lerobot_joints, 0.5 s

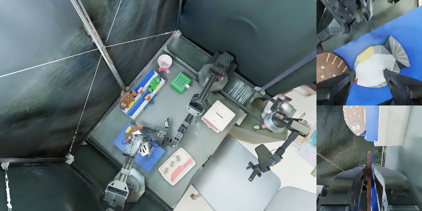R joints 6 63 -33 -91 89 -149, 150 121 91, 99 14 0, 0 2 -100, 7. L joints 21 -9 35 -4 66 48, 89 219 109, -8 3 -100, -90 44 8, 51. Camera -40 195 1511, 14 -17 -97, -78 -62 -1
{"right_j1.pos": 6.1, "right_j2.pos": 62.5, "right_j3.pos": -33.2, "right_j4.pos": -91.0, "right_j5.pos": 89.5, "right_j6.pos": -148.6, "right_grip.pos": 11, "left_j1.pos": 21.3, "left_j2.pos": -8.9, "left_j3.pos": 35.4, "left_j4.pos": -3.9, "left_j5.pos": 66.2, "left_j6.pos": 48.3, "left_grip.pos": 84}

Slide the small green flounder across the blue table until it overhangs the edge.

{"right_j1.pos": 6.0, "right_j2.pos": 62.3, "right_j3.pos": -32.7, "right_j4.pos": -90.7, "right_j5.pos": 89.2, "right_j6.pos": -148.8, "right_grip.pos": 0, "left_j1.pos": 21.4, "left_j2.pos": -11.0, "left_j3.pos": 32.1, "left_j4.pos": -3.4, "left_j5.pos": 71.2, "left_j6.pos": 48.2, "left_grip.pos": 84}
